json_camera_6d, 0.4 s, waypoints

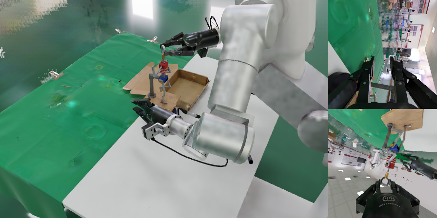R 7 -242 1200, -91 29 -29, 40 81 -44, 36. L -114 -16 1199, -63 -30 71, -15 -85 -50, 30. Camera 1033, 0 -73 -68
{"right": {"position": [0.007, -0.242, 1.200], "rotation": [-0.107, 0.516, 0.850, 0.398, 0.805, -0.440], "gripper": 0.036}, "left": {"position": [-0.114, -0.016, 1.199], "rotation": [-0.757, 0.426, -0.495, -0.154, -0.854, -0.498], "gripper": 0.030}}

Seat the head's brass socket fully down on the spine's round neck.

{"right": {"position": [0.007, -0.239, 1.202], "rotation": [-0.108, 0.517, 0.849, 0.397, 0.805, -0.440], "gripper": 0.023}, "left": {"position": [-0.114, -0.016, 1.199], "rotation": [-0.758, 0.426, -0.494, -0.155, -0.853, -0.498], "gripper": 0.030}}
